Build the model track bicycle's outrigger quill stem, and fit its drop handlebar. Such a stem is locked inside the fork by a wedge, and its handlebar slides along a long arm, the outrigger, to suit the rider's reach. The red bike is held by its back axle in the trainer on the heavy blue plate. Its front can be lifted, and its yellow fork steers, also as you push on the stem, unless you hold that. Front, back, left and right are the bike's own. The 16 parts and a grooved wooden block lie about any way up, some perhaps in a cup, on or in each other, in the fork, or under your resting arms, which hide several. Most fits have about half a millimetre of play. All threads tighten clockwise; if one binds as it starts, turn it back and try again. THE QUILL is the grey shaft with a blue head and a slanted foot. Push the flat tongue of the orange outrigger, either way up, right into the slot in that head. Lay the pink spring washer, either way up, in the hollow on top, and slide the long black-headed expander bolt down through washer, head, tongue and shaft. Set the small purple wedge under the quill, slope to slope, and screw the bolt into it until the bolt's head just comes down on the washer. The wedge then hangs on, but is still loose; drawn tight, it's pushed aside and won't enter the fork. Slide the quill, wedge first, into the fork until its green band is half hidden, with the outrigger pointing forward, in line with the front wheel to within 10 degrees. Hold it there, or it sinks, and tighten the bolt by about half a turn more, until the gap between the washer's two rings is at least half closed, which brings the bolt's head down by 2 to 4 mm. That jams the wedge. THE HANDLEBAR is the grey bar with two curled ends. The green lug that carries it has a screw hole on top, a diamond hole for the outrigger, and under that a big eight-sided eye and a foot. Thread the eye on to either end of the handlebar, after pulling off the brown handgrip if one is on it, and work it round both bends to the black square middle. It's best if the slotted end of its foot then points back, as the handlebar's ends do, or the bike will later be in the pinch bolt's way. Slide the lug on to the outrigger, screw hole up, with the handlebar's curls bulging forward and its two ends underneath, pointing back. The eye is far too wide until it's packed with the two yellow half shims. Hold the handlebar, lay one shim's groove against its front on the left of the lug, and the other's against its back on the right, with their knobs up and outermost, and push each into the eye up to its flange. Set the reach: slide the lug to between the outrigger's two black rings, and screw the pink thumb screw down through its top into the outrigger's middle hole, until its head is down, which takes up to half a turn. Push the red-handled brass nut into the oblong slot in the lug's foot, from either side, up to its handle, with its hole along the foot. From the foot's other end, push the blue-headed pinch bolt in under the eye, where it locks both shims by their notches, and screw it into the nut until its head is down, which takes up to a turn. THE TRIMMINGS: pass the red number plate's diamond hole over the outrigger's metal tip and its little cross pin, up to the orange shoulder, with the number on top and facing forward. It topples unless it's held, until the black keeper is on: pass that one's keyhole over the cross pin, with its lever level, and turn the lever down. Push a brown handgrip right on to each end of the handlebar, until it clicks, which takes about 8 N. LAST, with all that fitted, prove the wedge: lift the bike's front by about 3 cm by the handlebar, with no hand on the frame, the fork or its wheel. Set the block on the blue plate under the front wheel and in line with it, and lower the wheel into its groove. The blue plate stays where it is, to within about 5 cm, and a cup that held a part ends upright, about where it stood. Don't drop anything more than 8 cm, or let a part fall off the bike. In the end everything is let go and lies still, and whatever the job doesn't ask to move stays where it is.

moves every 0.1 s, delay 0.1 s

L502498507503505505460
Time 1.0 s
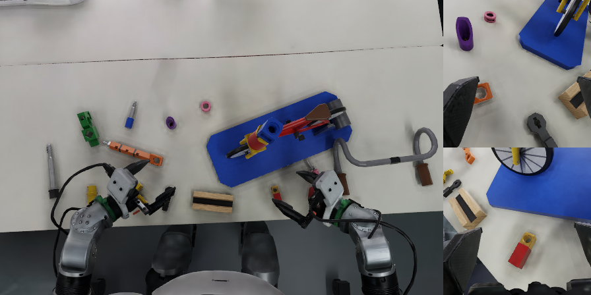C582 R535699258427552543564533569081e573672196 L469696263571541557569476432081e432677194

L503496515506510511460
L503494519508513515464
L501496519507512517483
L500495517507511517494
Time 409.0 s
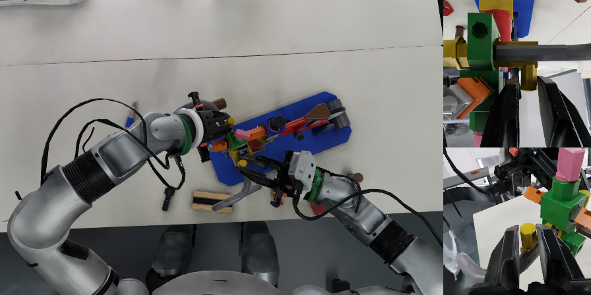C582 R508660267405504531531517593013e581644220 L506661285565571529461498592012e445618243

R500500500 L503500497
L503501496
L502501497
L502500497
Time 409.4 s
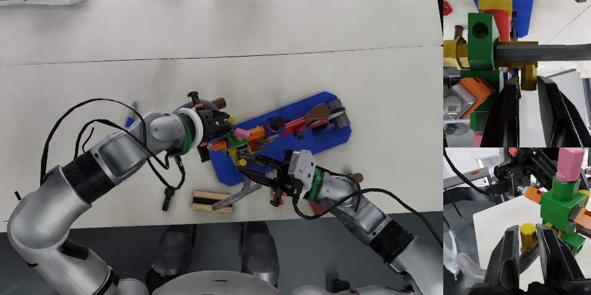C582 R508660267405504531531517593013e581644220 L506661285565571529461498592012e445618243

L502500497
R500500502 L503501496498501499490
R501499504 L504501494497502499490
R501499505499502499490 L505501493496503499490
R500498505498503499490 L506501491496504499490
R500499504499504500490 L507501491497505499490
R501500504501506500490 L507500491498505499490
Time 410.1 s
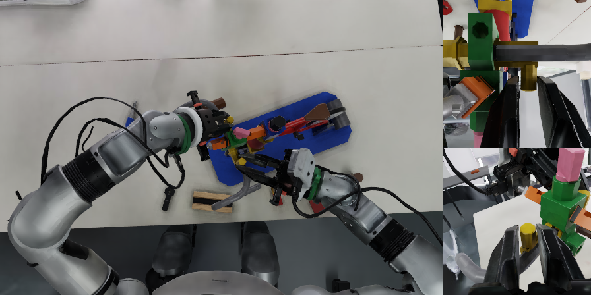C582 R508660267405506531531518593013e581644220 L505661285564571528461499592012e445618243

R501500504503504501490 L507500491499505499490
R501501504505502501490 L507500491500504499490
R502500504504500501490 L507500491499503499490
R502499504503499500490 L507500491498503499490
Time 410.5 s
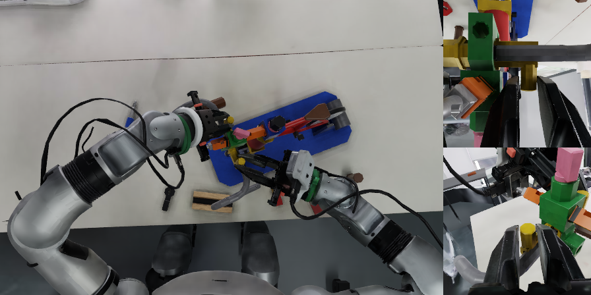C582 R508660267406504533533517593013e581645220 L506661285564571529461498592012e445618243

R502499504500499499490 L507501491497503499490
R501499504498499499490 L506501491496503499490
R500498505497501499490 L506501491496503499490
R500498505497503499490 L507501490495504498490
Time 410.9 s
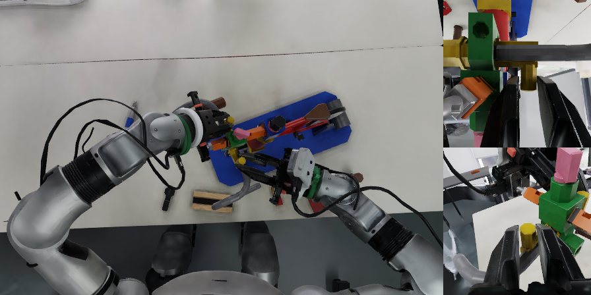C582 R508660267405505530531517594013e580645221 L506661285564571529460498592012e445618243

R500499504499504500490 L508500490497505498490
R501500504501505501490 L508500489498506499490
R501499504502504501490 L508500489498506499490
R501499504502503500490 L508500489498505499490
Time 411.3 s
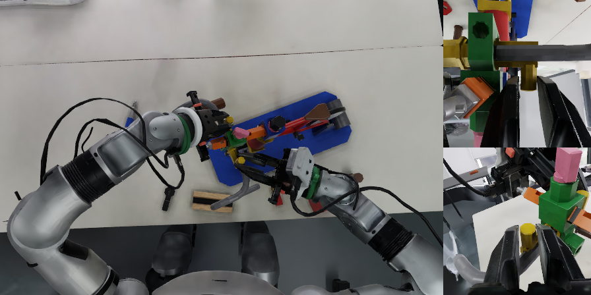C582 R508660268405505532532519593013e580644221 L505661285564571529461498592012e445618243

R501499504 L508501489497505499490
R501499504 L508501489497505499490
R501499504 L508500489497505499490
R501499504 L508500489497505499490
R501499504 L508501489497505499490
R501499504 L508501489497505499490
R501499504500503500490 L508501489496506498490
R501499504499504499490 L508501490495506498490
R500499504499505499490 L508501490495507498490
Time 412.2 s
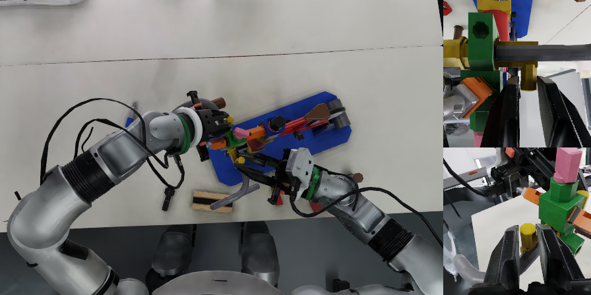C582 R508660268406505532533519593013e580644220 L505661285565571529461498592012e445618243

R500499504499505499490 L508501489495507498490
R501499504501505500490 L508500489497508499490
R501499503501505500490 L508500489498508499490
R501500503502505500490 L508500489498508499490
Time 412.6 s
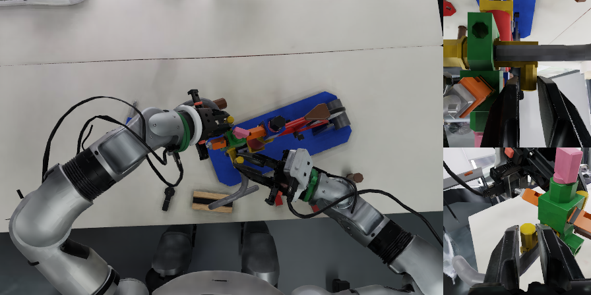C582 R507660268407506536536520591013e580644220 L506661285566571525464500593012e446618244

R501500502502505500490 L506500491499507500490
R501500502502505500490 L506501491498507499490
R501500502501505500490 L506501491498507499490
R501500502500504499490 L506501491496507499490
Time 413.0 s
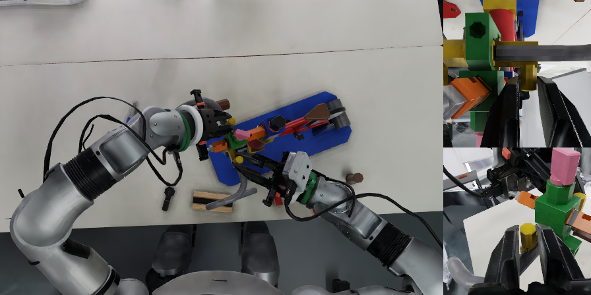C582 R507660268408505540540519590012e581644220 L506661285567571523468499595012e446618244

R501500502499504499490 L506502491495507499490
R502500503499503499490 L506502491495506499490
R502500503 L506501491496505499490
R502500503 L506501491496504499490
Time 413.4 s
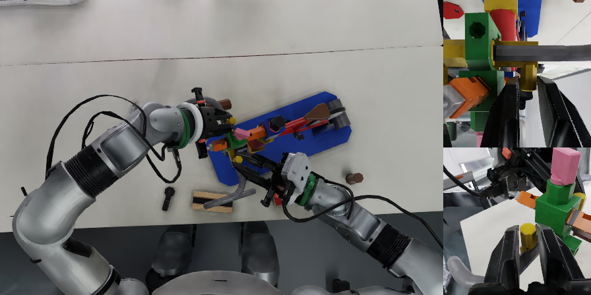C582 R507660268409506542542519589012e581644219 L507661285567571521470500596012e446618244

R502500502 L506501490497504499490
R502500502 L506501490497504499490
R502500502 L506501490497504499490
R502500502 L506501490497504499490
R502500502 L506501490497504499490
R503500501 L504501492497504499490
R500500500500500500490 L500500500500500500490
hold
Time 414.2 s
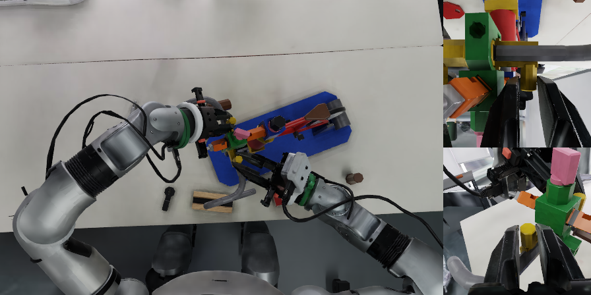C582 R507660268409506542542519588013e581644220 L507661285568571520471501596012e447618244

L500500500
L500500500
L499501501
hold
L499501501
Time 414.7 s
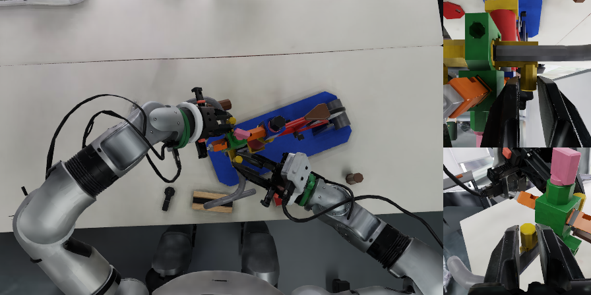C582 R507660268410506542543519588013e581644219 L507661285568571520471501596012e447618244

L498501502
L499501502
hold
L499501501
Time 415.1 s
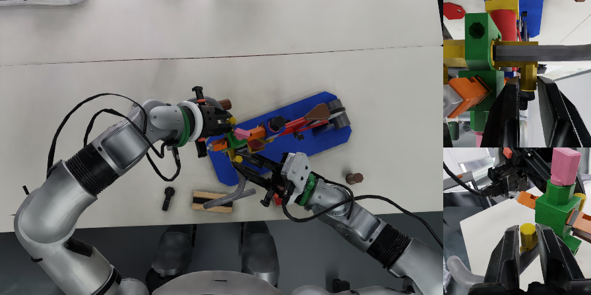C582 R507660268410506542543519588013e581644220 L507661285568571519472501596012e447618245

L499501501
L499502501
R500500499500500500514
R500500499500500500508
hold
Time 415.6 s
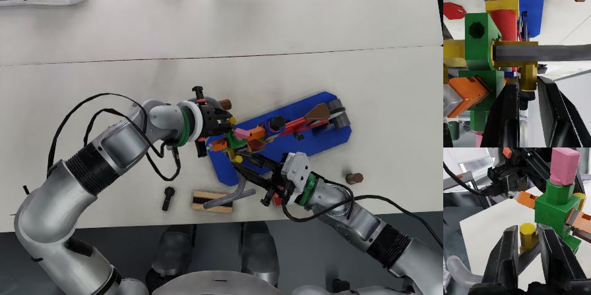C582 R507660269410506543543519588018e581644219 L507661285568571518472501596012e447618245

hold
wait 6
R505499498500500500508
R509499496500500500508
R517498493501500500505
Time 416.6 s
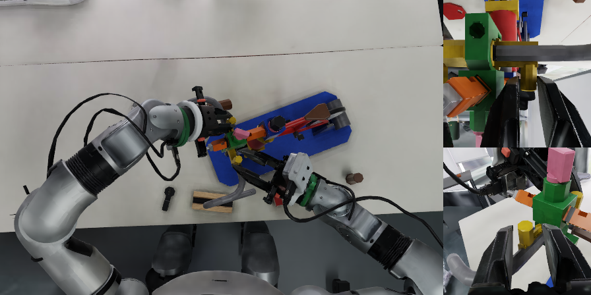C582 R508660268410507543544519588025e581643218 L507661285568571518472501596012e447618245

R522497491502499500500
R523497495509498496500
R520498500514497493500
R519503502517496489500
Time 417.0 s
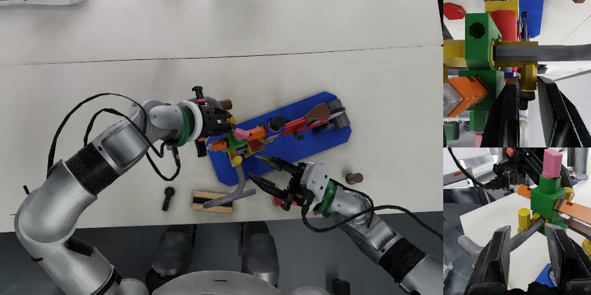C582 R515659265409507542542513590027e581637214 L507661285568571518472501596012e447618245

R519506500517495487500
R518509498516494486500
R518510496515493485500
R517513494513492484500
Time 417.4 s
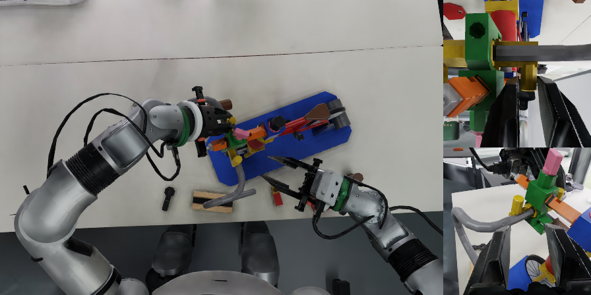C582 R521661265408512537535489593027e581635212 L507661285568571518472501596012e447618245

R517514493512492483500
R517516491510491483500
R518517491509491483500
R518518491508490483500
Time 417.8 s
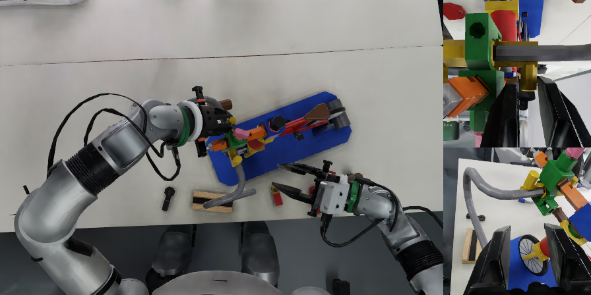C582 R526665261407526528520469593027e581634211 L507661285568571518472501596012e447618245

R518519490507490482500
R518519491507490481500
R517518491507490482500
R517517493507490482500
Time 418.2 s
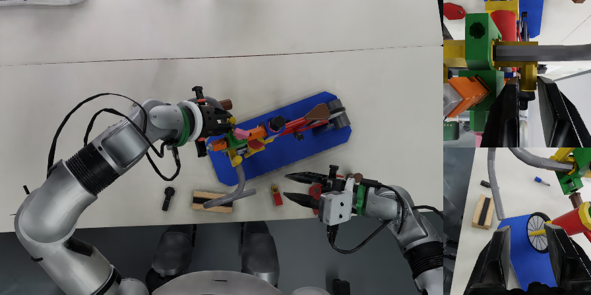C582 R531672257411543518499460591027e581633211 L507661285568571519472501596012e447618245

R517516494507490482500
R517515498508491481500
R516515500508491481500
R515513504509492482500
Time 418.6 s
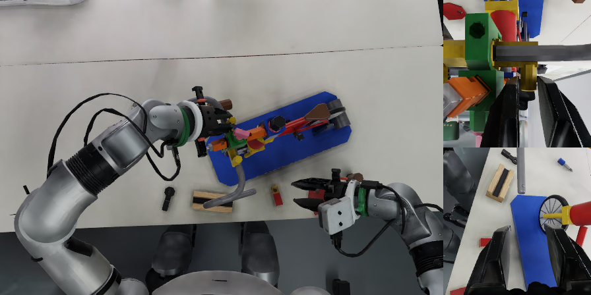C582 R536677254420559510477454586027e581633211 L507661285568571519472501596012e447618245

R513511508511493482500
R510508512512494483500
R507505515514495484500
R504502517515495486500
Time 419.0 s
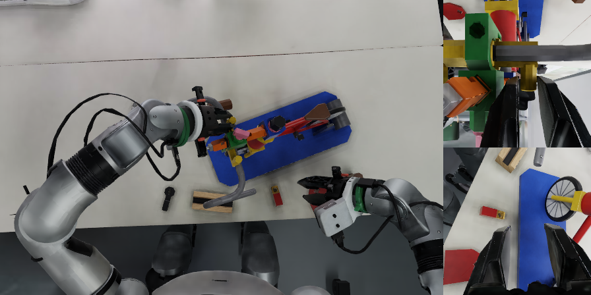C582 R540681256434574512458451576027e581632212 L507661285568571519472501596012e447618245

R503500518516495486500
R504499519516496486500
R504499518516496485500
R506500516515496485500
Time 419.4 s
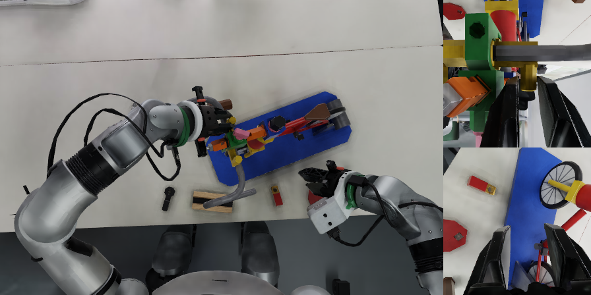C582 R541681262447582522443447563027e580632212 L507661285568571519472501596012e447618245

R506500514514495485500
R508503511512494484500
R509505509512493483500
R510509505510492482500
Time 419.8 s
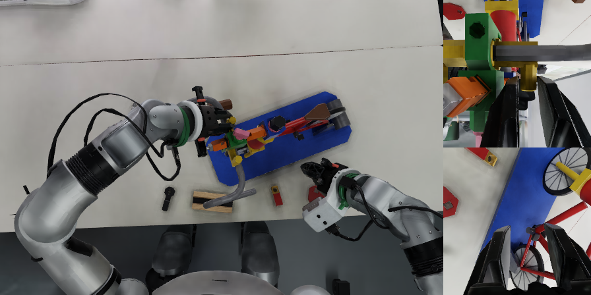C582 R544682265461587531428450549027e580632212 L507661285568571519472501596012e447618245

R510511502508491482500
R510514498506490482500
R509517495505489483500
R507520491503488483500
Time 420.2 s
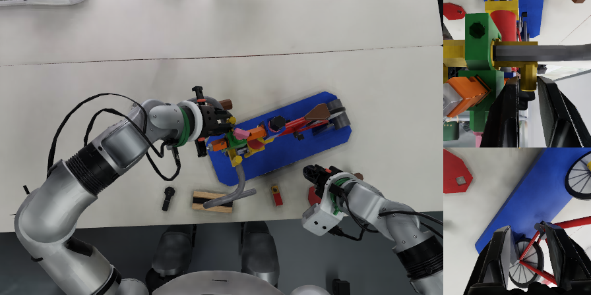C582 R547686264476591534413464535027e580632213 L507661285568571519472501596012e447618245

R505523488502487484500
R501524485501485486500
R499525483501484487500
R493524481501482489500
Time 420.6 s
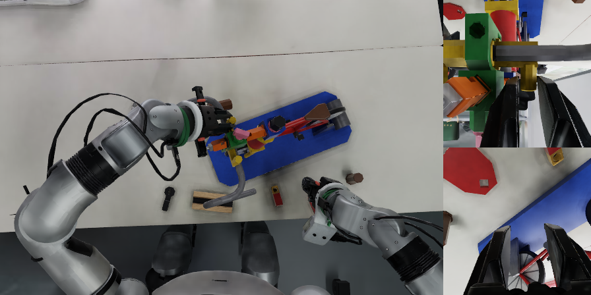C582 R547694259488594533403482515027e581634213 L507661285568571519472501596012e447618245

R489523480502481490500
R485519481503482493500
R485515483503484495500
R486511486503487497500e502518501
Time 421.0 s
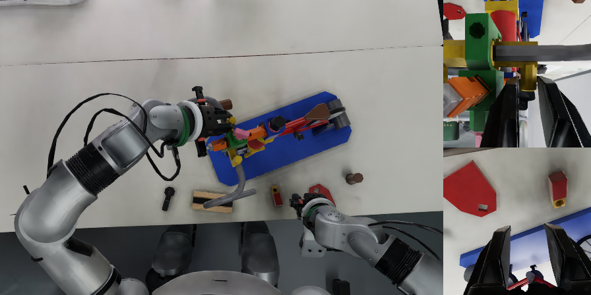C582 R543700253490594533401491495027e581638215 L507661285568571519472501596012e447618245

R491507492502492498500e501515500
R492502496504493499500
R492500499505494499500
R490503494503494500500
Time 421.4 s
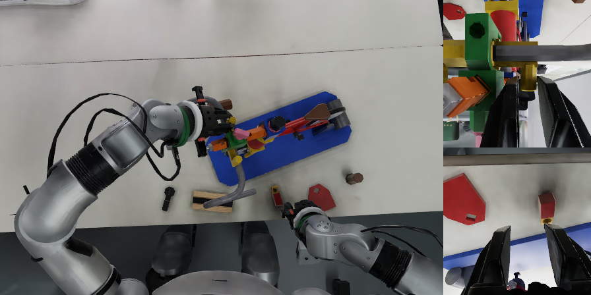C582 R540703249489593534402494483027e582642215 L507661285568571519472501596012e447618245

R490503494502495501500
R492504493501495501500
R492504493501495501500
R492504493501496501500
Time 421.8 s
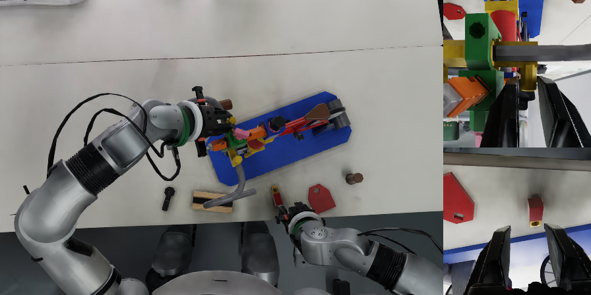C582 R537703248486592537403495476027e582644215 L507661285568571519472501596012e447618245

R493503494500497500500
R495503495
R497503496
R499502496
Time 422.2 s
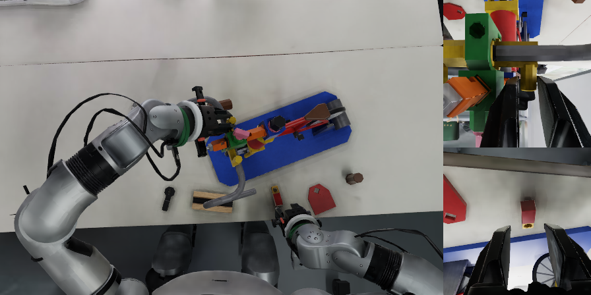C582 R535704247485591538404495473027e582646215 L507661285568571519472501596012e447618245

R499502497
R499502497
R499502497
R499502498
R499501498
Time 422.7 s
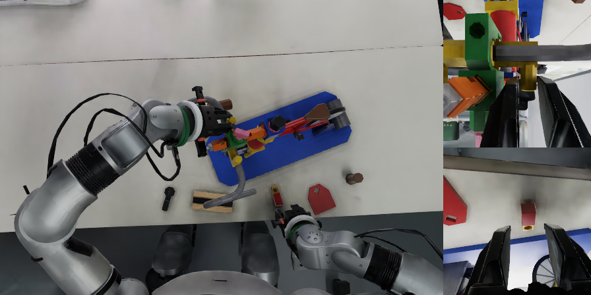C582 R535704247485592537404496473027e582646215 L507661285568571519472501596012e447618245

hold
hold
hold
hold
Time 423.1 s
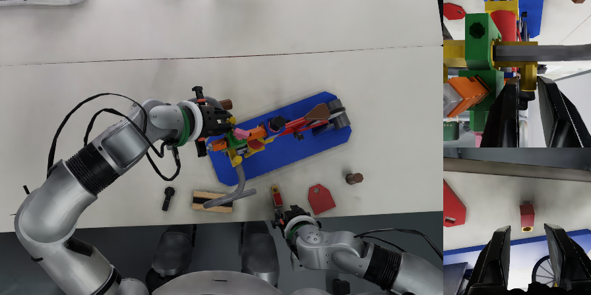C582 R535704246485592537404495473027e581647216 L507661285568571519472501596012e447618245

R497508506
R495514511501500499500
R497517514502501497500
R501512511502501496500
R502510508502501497500
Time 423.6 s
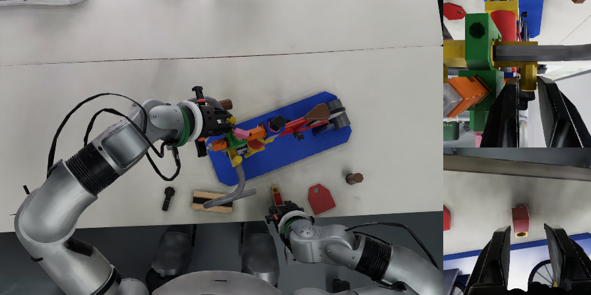C582 R532708249484591537404494473027e580653218 L507661285568571519472501596012e447618245

R502510507
R501510507
R501509506
R501507505
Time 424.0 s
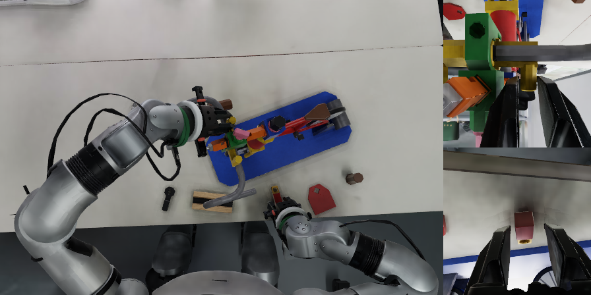C582 R532712251486591539404497473027e579657219 L507661285568571519472501596012e447618245

R500506505
R500507505
R500506504
R501505501
